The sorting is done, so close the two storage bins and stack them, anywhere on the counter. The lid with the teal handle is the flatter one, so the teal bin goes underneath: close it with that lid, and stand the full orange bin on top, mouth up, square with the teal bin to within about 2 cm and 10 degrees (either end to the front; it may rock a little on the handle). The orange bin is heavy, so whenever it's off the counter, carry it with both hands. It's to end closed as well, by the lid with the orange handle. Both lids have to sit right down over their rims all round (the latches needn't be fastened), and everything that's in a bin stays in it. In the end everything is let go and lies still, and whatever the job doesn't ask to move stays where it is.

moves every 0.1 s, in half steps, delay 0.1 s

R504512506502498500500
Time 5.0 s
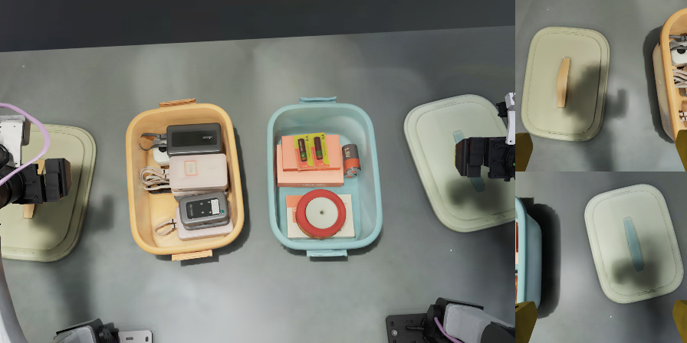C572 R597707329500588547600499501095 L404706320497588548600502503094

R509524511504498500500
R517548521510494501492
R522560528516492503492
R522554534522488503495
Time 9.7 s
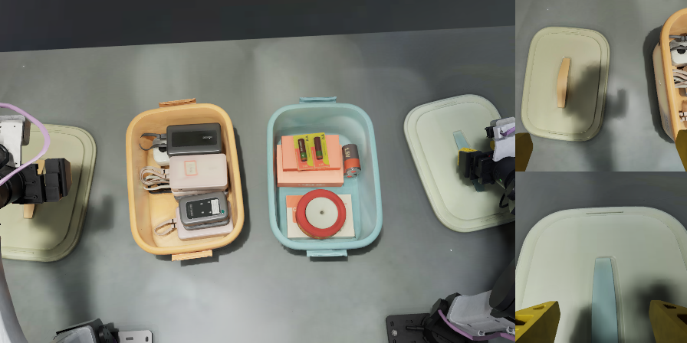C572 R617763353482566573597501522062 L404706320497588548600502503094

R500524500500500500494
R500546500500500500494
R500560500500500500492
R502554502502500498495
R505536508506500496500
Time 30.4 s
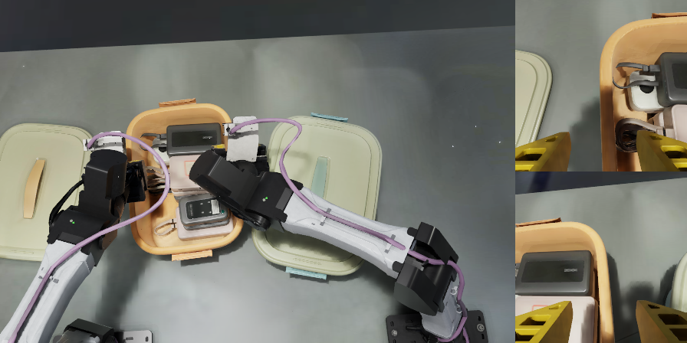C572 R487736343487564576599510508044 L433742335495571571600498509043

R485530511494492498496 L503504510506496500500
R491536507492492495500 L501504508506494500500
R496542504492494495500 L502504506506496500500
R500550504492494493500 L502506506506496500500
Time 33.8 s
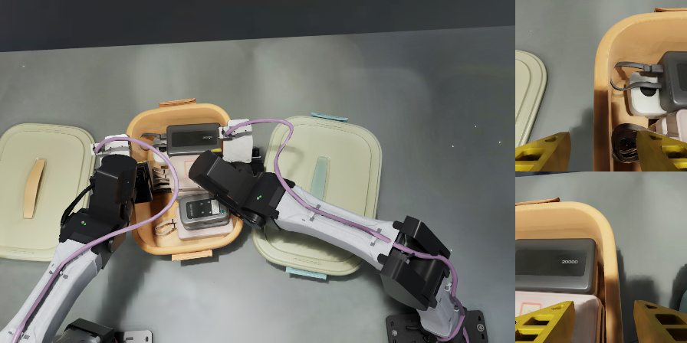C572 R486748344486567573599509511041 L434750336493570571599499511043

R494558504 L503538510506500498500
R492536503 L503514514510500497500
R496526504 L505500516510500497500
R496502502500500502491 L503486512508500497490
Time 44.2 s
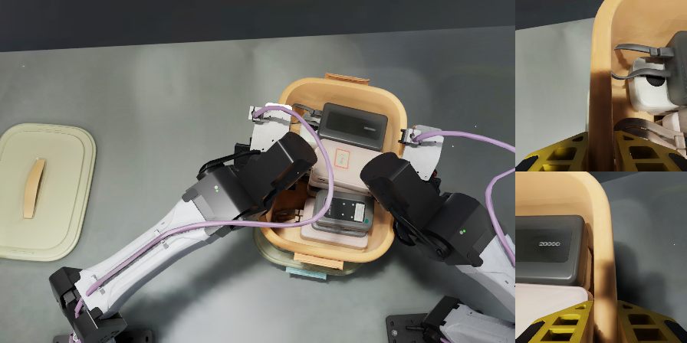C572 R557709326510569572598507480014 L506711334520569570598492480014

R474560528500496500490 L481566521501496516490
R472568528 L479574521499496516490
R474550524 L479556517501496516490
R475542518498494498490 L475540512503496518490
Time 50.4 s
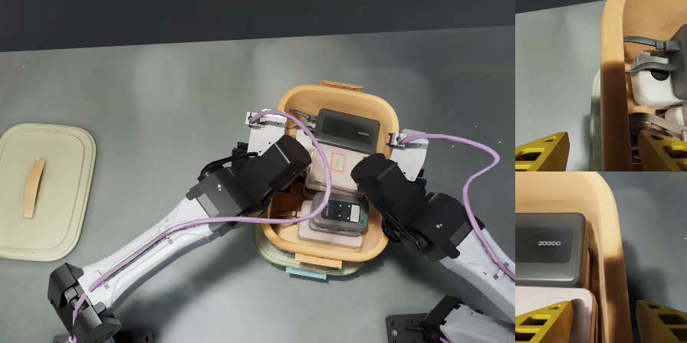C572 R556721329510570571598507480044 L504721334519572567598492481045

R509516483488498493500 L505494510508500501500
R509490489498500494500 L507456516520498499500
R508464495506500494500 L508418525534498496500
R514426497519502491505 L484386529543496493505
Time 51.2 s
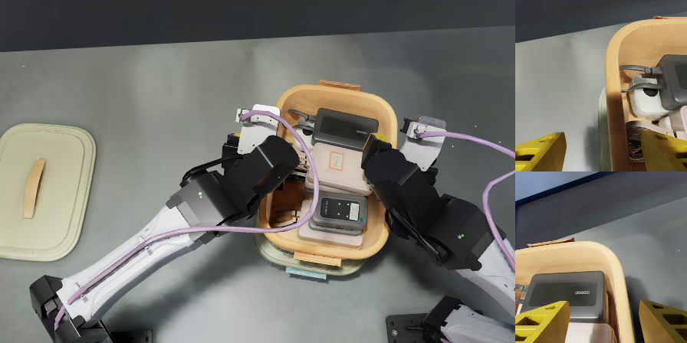C572 R556700332509550586596517480048 L497707335521562576598493479049

R534516478487498481500 L434456526520496495500
R527528480483498481500 L444468522516500495500
R527536480481498483500 L443472520516502495500
R529538480479498483500 L425472519516500493500
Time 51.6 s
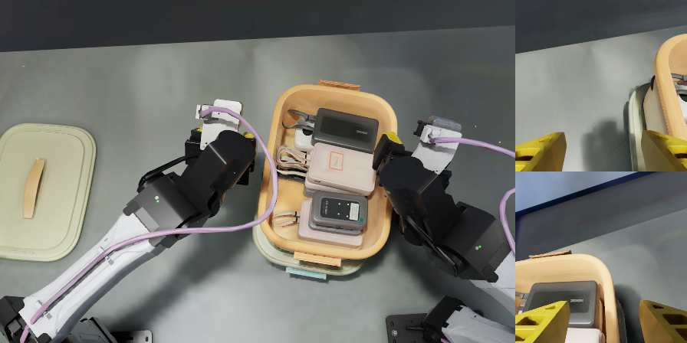C572 R559697331510547588597517480048 L484708337518561577598495481049

R527540480479498483500 L443462518518500493500
R525544480477496482500 L447464519523502491500
R526548478477496482500 L447476519523502491500
R528550476477496484500 L429494519520500495500
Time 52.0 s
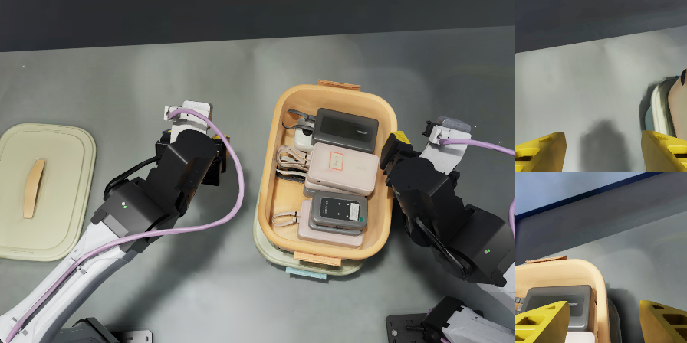C572 R562695331511545588596516479048 L472710336518561577598494482049

R522550477475494484500 L449478521522500493500
R519548479475494484500 L455476521524502494500
R517550479475492484500 L452484523526502494500
R518552477475492486500 L434498522524500496500
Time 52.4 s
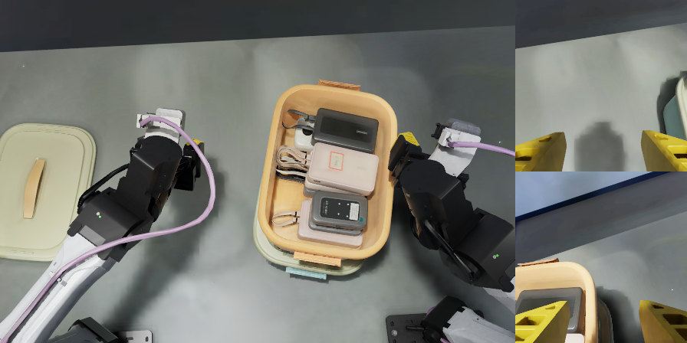C572 R565695330513545589596516478048 L462715336517560578598494483049

R516552477475492486500 L452484523524500496500
R514550477475492488500 L456480523526502496500
R513552479473492486500 L454482523528502494500
R516554477473492486500 L434496522528500496500
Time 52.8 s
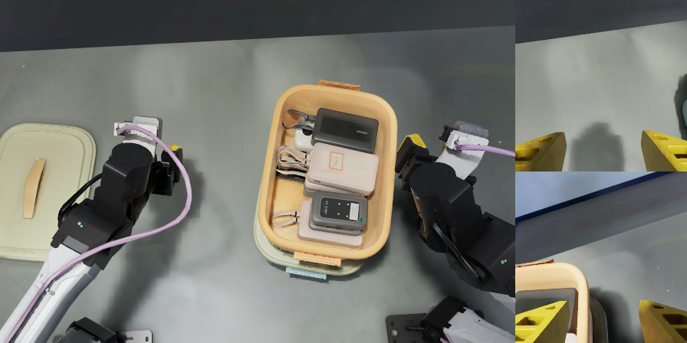C572 R567694329513544589596516478048 L453720336516560579599494484049

R513554479473492486500 L452484523528502498500
R514554477473490486500 L456478525530504498505
R516554477473490486500 L452480525530504498505
R516556477473490488500 L434492524530502500500
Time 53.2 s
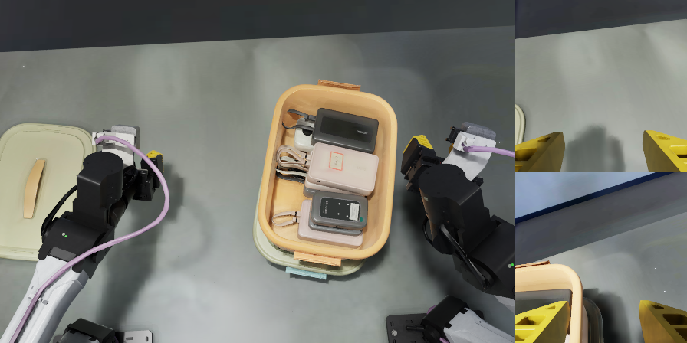C572 R570694328513544589596516478048 L443727336516558580599493485052

R511556479473490488500 L452482523528502502500
R509554479473490488500 L456480523530504502500
R509554479473490488500 L450480525532506502500
R512554477473490488500 L430492523532502504500
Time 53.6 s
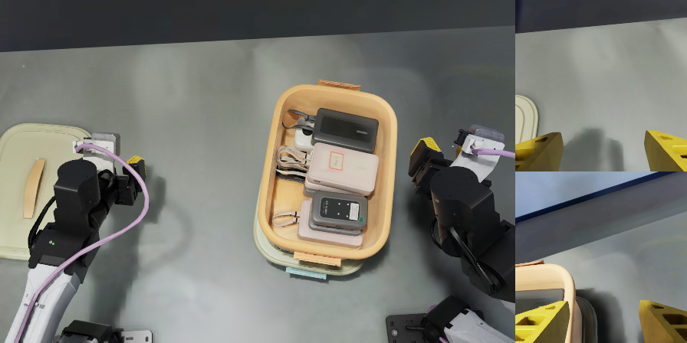C572 R573694327513544589596515478048 L432734335515556582599493487053

R509554479473492488500 L450482523530504504500
R509554479471492488500 L454480523530506506500
R509556479471490488500 L448478525532506506500
R514556477471490488500 L428490523532504508500
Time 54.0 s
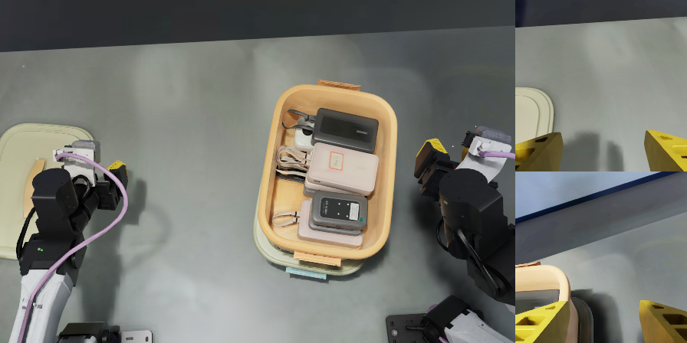C572 R575693327514544589596515478048 L422739335514554583599492489053

R510556477471490490500 L448484523529504510500
R508556476471490490500 L450486525529506510500
R508560476471490490500 L446490527529508512500
R512560477471490488500 L426500523527504512500
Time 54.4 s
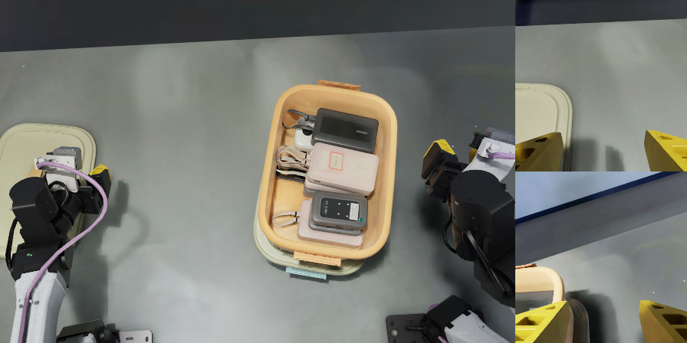C572 R577693326514543589596515478048 L413745335513551585599491490053

R508560476471490490500 L442492522525504514500
R506558476471490490500 L446488523527506514505
R505558478471488490500 L440488524529508516505
R510560477469490490500 L422502521529504516500
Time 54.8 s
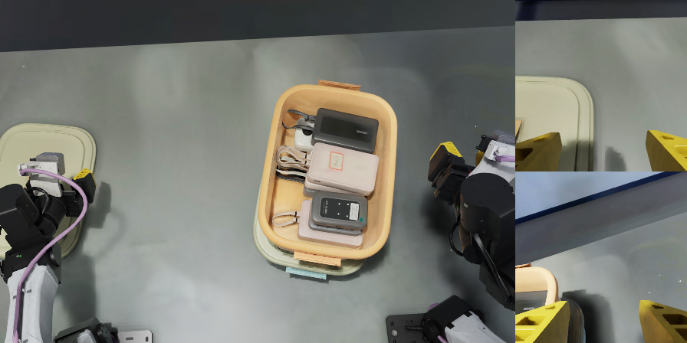C572 R580693325514543589596515478048 L403750335512549587599490491058

R505558478471490490500 L441496520525506516500
R503558478470488492500 L443492520527506518500
R505560478468488492500 L436488522529508520500
R508560476468490492500 L421500519527504520500
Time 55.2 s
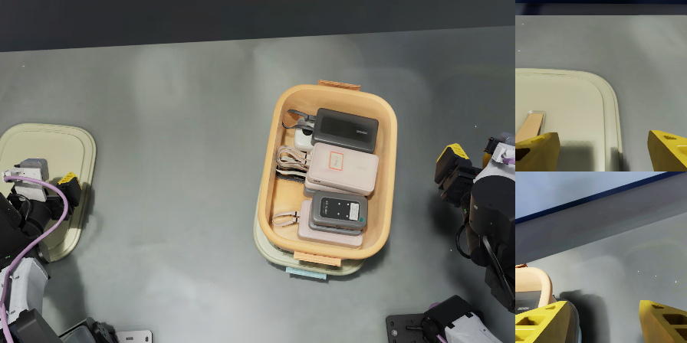C572 R583692324515543589596514477048 L394756336512546588599490492058

R501560478470488492500 L435496518525504520500
R497560478470488494500 L445488518525506522500
R499560480470488494500 L449480521526506524500
R497560482470488494500 L447482519525504522500
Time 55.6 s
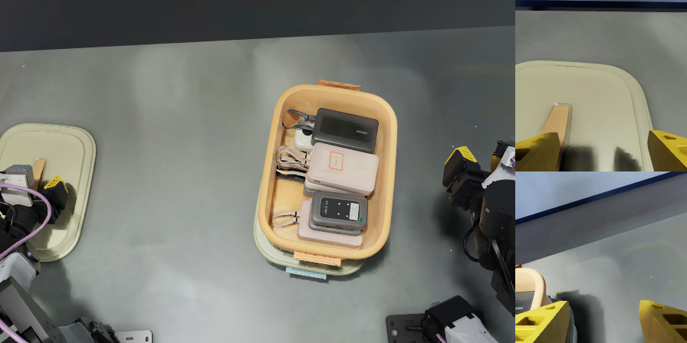C572 R585692323515542590596514477048 L386762335511544589599490492058

R497560482470488494500 L449480519523504522500
R493558482470488494500 L453472521523504522500
R493558484470490496500 L456468523521504521500
R491558483470490496500 L464466522519504521500
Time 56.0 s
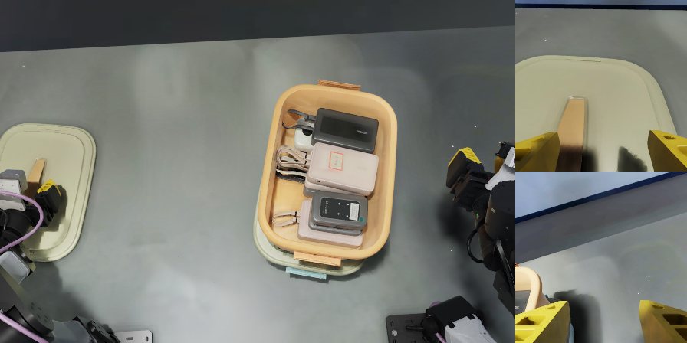C572 R586692322515542589597513478048 L381765335511542590599491492058

R491558483470490496500 L467468520519502521500
R491558483470490496500 L465472518517502521500
R491558483470490496500 L461476517517502519500
R491558483470490496500 L461476517517500519500
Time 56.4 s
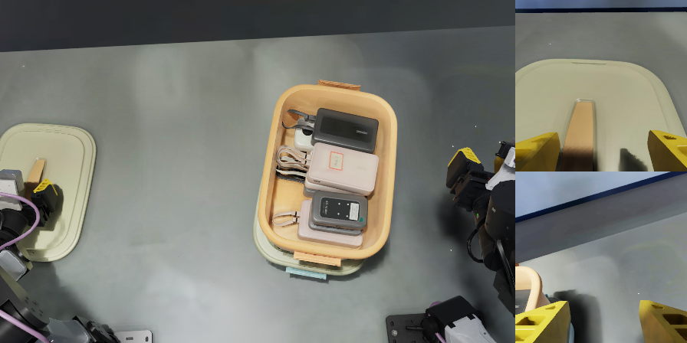C572 R586692322515542589597513478048 L379766335511541591599492491058

R491558483470490496500 L463474518517502519500
R491558481470490496500 L469470518517502519500
R491556481472492496500 L473468518515502519500
R491556481472492496500 L477468517515502519500
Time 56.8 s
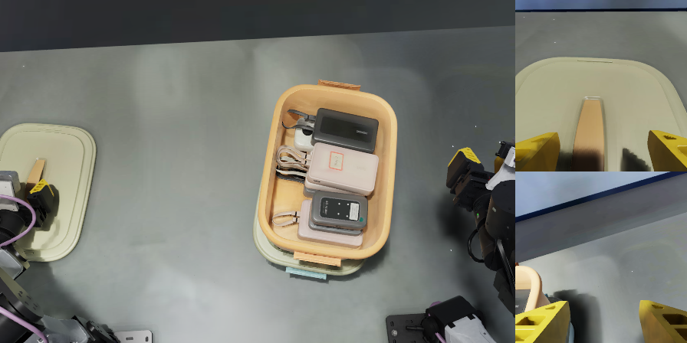C572 R586692322514543589597513478048 L378766336511540591599492491058

R491558483470492496500 L477470517515502519500
R493558484470492496500 L477470517515500517500
R493558484470492496500 L477470517515500517500
R491558483470492496500 L477472515513500517500
R491556483472492496500 L479474515513500517500
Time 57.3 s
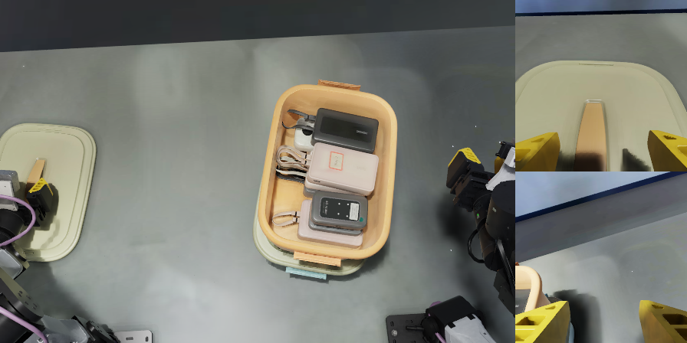C572 R586692322514543589597513478048 L377766336511539591599493491058

R491556483472492496500 L479474515513500517500
R491558483470492496500 L479474515513500515500
R491556483472492496500 L479474515511500515500
R491556483472492496500 L479474513511500515500
R491556483472492496500 L479474513511500515500
R493558484470492496500 L479474513511500515500
R493556484472492496500 L479474513511500515500
R491554483472492496500 L479476513511500515500
R493552486474492496500 L481476513511500515500
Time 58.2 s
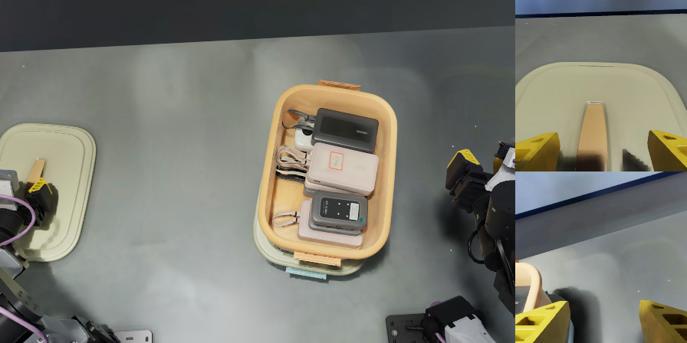C572 R586693322514544589597513479048 L376765336510538592599495491058

R493550486474494496500 L485482511509500513500
R493550486476494496500 L489488507507500509500
R495548486476494496500 L489490507505500508500
R495548486476494496500 L490492505506500506500
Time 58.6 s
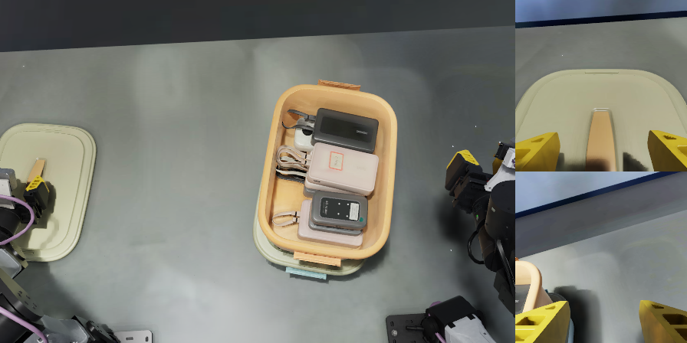C572 R586693322513544589597512479048 L376764337509537593600498491058

R495546486476494496500 L492492505506500506500
R495546486476494496500 L492492505506500506500
R495546486476494496500 L492490505506500506500
R495546486476494496500 L492492505504500506500
R495546486476494496500 L492492505504500506500
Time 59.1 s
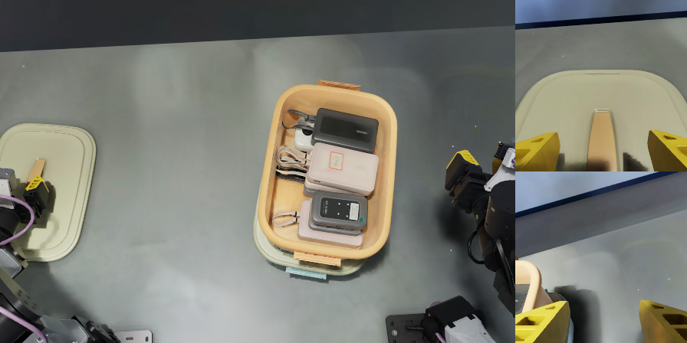C572 R586693322513544589597512479048 L376764337509536593600498491058

R495546486476494496500 L496520502502502504500
R495542488478496497500 L500542500500502500500
R499536490482496497500 L502546498
R501526492486498497500 L502544498502502502495
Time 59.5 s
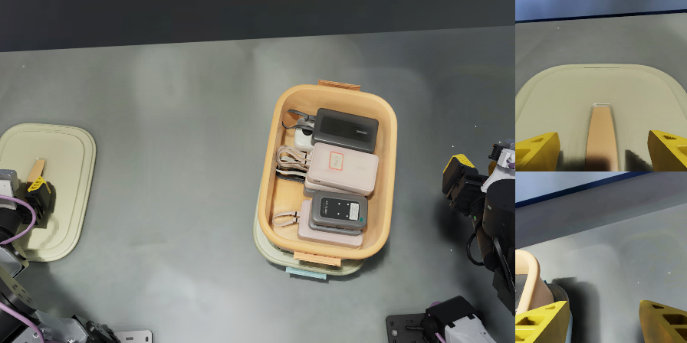C572 R585697321512550586598510481048 L376769337511538592599495490058

R501518492490498497500 L500532498506502506495
R501516492492500497500 L498530500506502506500
R501514492494500498500 L500526498506502506500
R500512494494500498500 L500520500508502507500
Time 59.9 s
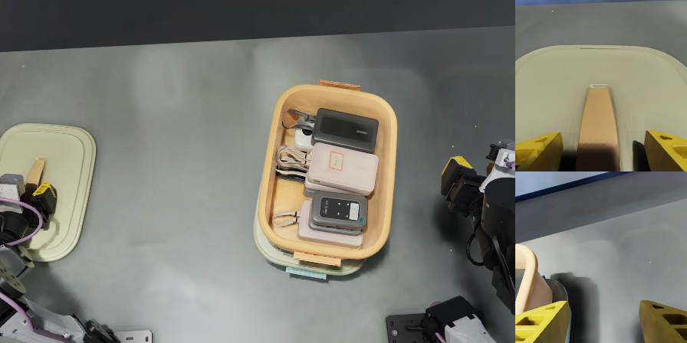C572 R585697321512551585598510481048 L376775337511539592599495490054

R502512494494500498500 L500512500506500506500
R504512494494500498500 L500510496504500504493
R502512494494500498500 L505514490498498500493
R500512494494500498500 L505518488494498498500
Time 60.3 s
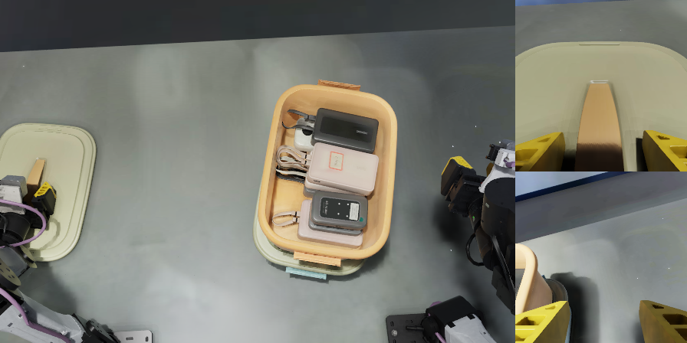C572 R585698321511551585598510481048 L376777337511537592599497489047

R502512494494500498500 L507522486492498495493
R502512494494500498500 L507524486492496495493
R502512494494500498500 L507524486492496495460
R500512494494500498500 L507524486492496495460
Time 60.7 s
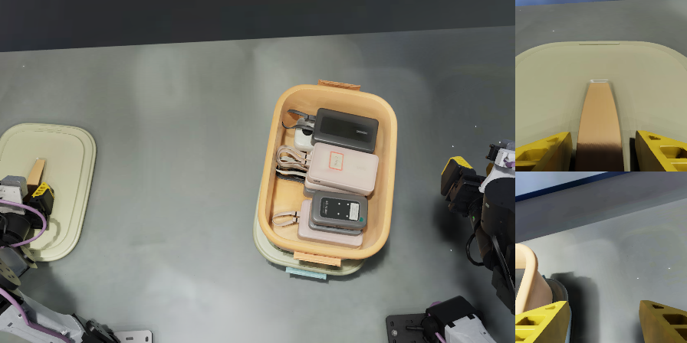C572 R585698321511551585598510481048 L376777337511537592599497489025

R502512494494500498500 L507524486492496493476
R502510494 L507524486492496493476
R500510494 L507522486492496493476
R500510494 L507522486492496493490
R500510494 L507524486492496493490
R502508496 L507524486492496493490
R502508496 L507524486492496493490
R502508496 L507522486492496493490
R500508496 L507522486492496493490
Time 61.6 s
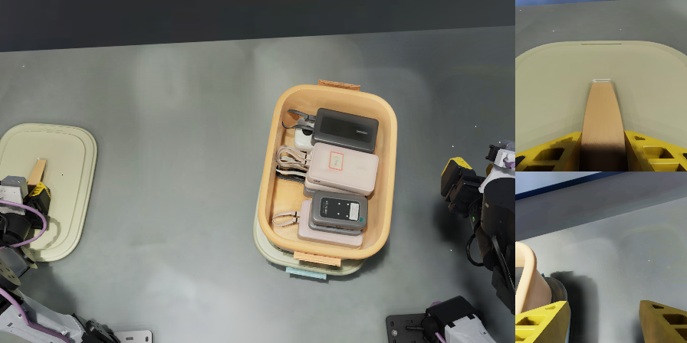C572 R585698321512552585598510481048 L376777337511537592599497489025

R500508496 L507522488492498495490
R500508496 L505522488492498495490
R502508496 L505522488492498495490
R500508496 L505522488492496493490
R500508496 L505522488492496493490
R500506496 L505522488492498493490
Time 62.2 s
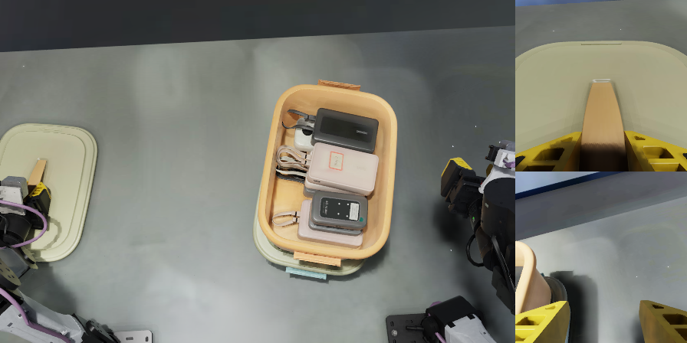C572 R585698320512552585598509481048 L376777337511537592599497489025

R502506496 L505522488492498495490
R502506496 L505522488492498495490
R502506498 L505522488492496493490
R500506498 L505522488492496493490
R500506498 L505522488492498493490
R500506498 L505522488492498495490
R502506498 L505522488492498495490
R502504498 L505522488492496493490
R500504498 L505522488492496493490
R500504498 L505522488492498493490
R500504498 L505522488492498495490
R500504498 L505522488492498495490
R500504498 L505522488492496493490
R500504498 L504498494496498498490
R500504498 L502474500500500500490
R500504498 L514440499
R502504498 L526408498
R502504498 L554384500
R502504498 L580380499504502502490
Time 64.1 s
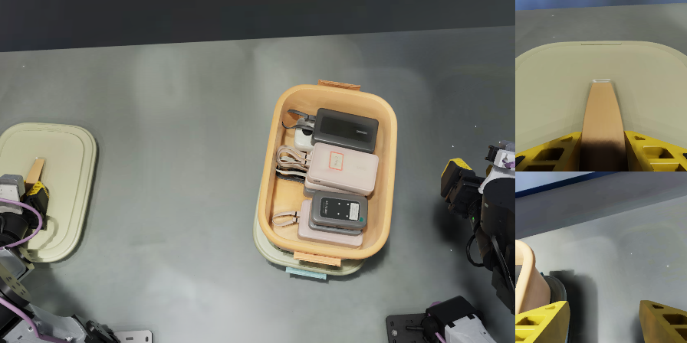C572 R585699320512552584598509481048 L378769336510538592599497490025

R500504498 L600394497
R500504498 L603406493498500494490
R500504498 L597410490496496494490
R502504498 L595412490496494494490
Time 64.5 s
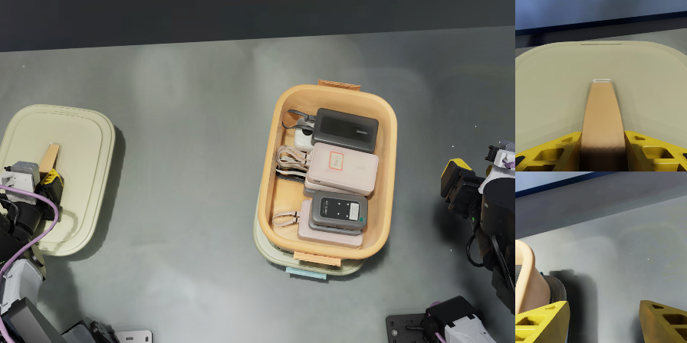C572 R585699320512553584598509481048 L396748336515536592599499484025

R502504498 L593410490496492494490
L587400494498490496490
L582384497502488498490
L578376499504486500490
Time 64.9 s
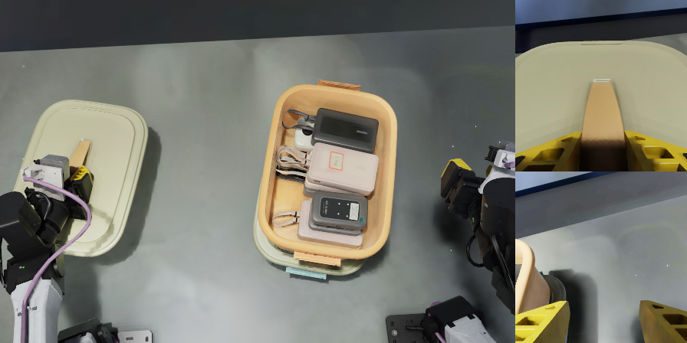C572 R585699320512553584598509481048 L415737334519539590598496481025

L578376499506486498490
L576378497506484498490
L574376495508482499490
L574370495510482499490
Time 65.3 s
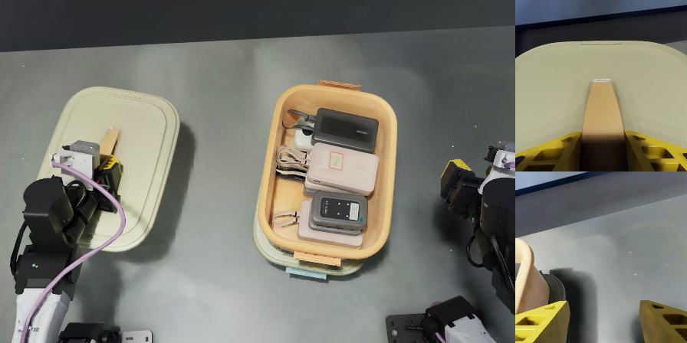C572 R585699320512553584598509480048 L431724334521541589598496479025

L570368497512480497490
L570372501510480497490
L562392500510480497490
L554406500510480495490
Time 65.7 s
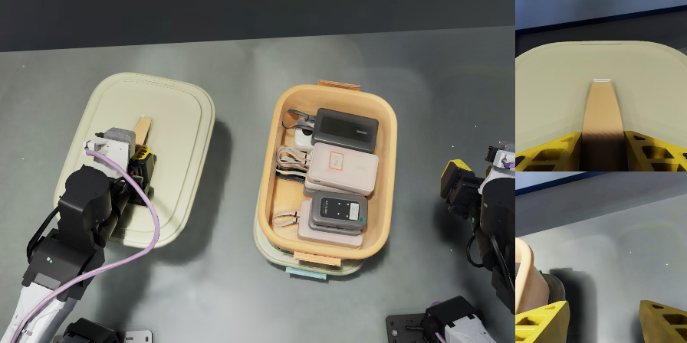C572 R585699320512553584598509480048 L451707332522542588597498477025

L548418497510480495490
L526432500513482493490
L534438500515484491490
L544444499515484491490
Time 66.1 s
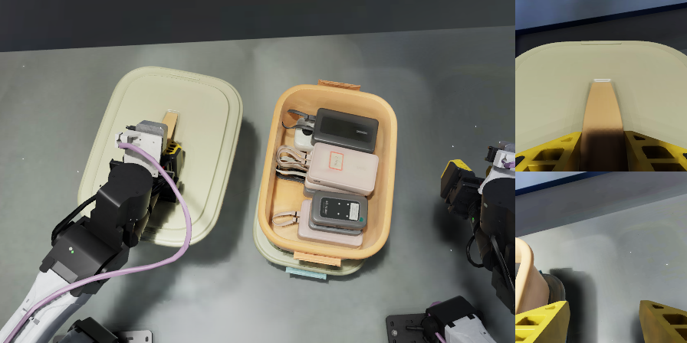C572 R585699320512553584598509480048 L460702331519543588598499480026

L566440500515486491490
L550440501517488489490
L544446501517486487490
L548452499517486487490
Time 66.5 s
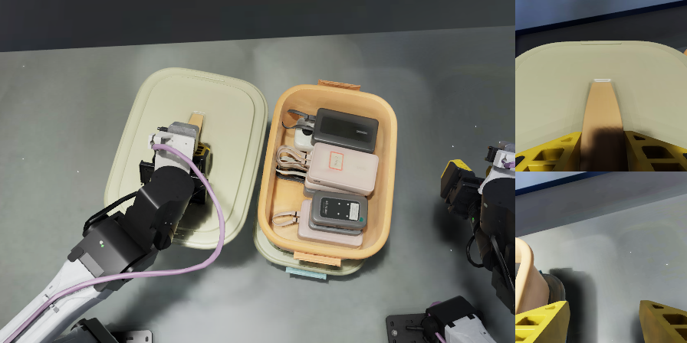C572 R585699320512553584598509480048 L471702330518544588598501479026

L568452500517488487490
L554454502515490485490
L552454503515488485490
L554448502517486483490
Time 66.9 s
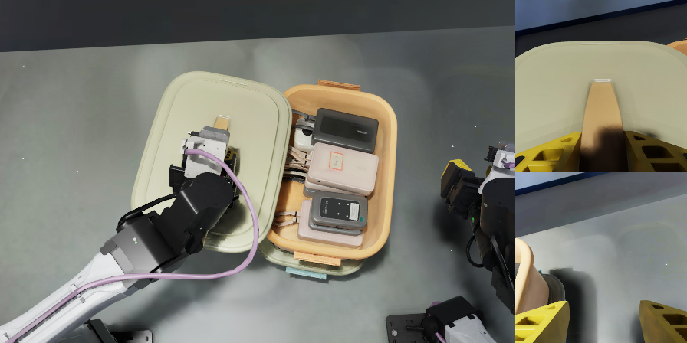C572 R585699320512553584598509480048 L482703329518544588598502479025

L572448501517488483490
L556454498515490483490
L554456502515488485490
L556454502515488483490
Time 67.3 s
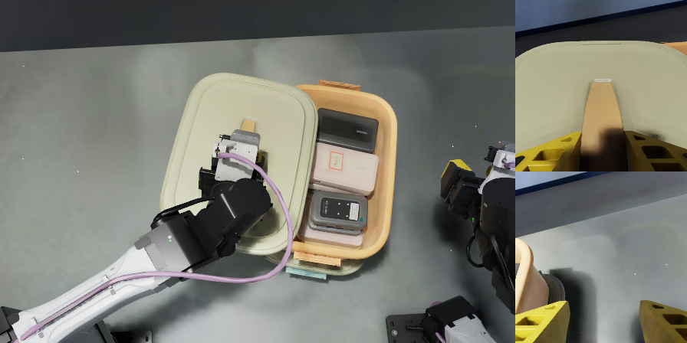C572 R585699320512553584598509480048 L493704328519543588598502478026

L572450501515488483490
L556458498513490485490
L556462498513490487490
L556462498513488487490
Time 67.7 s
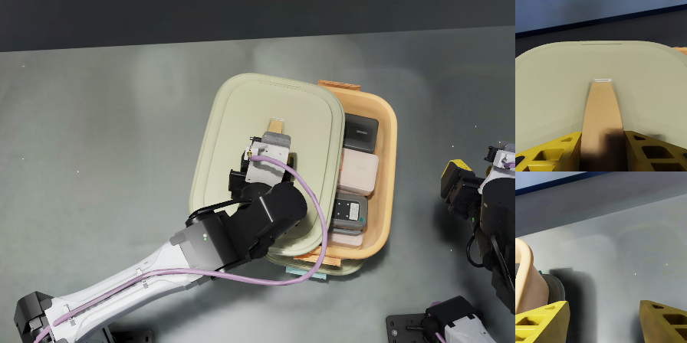C572 R585699320512553584598509480048 L505704328519542589598501479026

L568460498513488487490
L556462496513490487490
L544466497511490489490
L532466498511490489490
